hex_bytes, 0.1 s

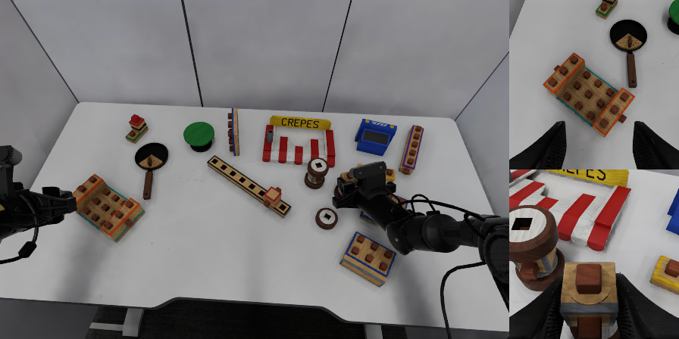R 227 626 392, -23 51 83, 96 -1 28, 31. L -337 444 241, -7 77 63, 99 0 11, 46. Camera 695, 0 83 56, 100 0 0

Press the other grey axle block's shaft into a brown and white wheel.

7EE8098117FD80A817FFF800800800800800800850
